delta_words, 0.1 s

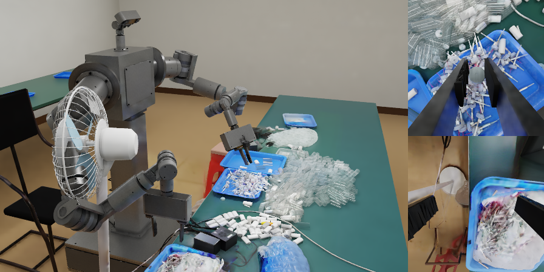R -129 817 1201, -1 100 -1, 95 0 -32, 96. L 211 756 1720, 37 85 -38, -81 9 -58, 18. Camera 900, 0 34 94, 100 0 0

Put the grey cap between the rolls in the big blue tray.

R close 1 L right 20 down 29 away 51 tipaway 4 cw 6 tipleft 2 close 14
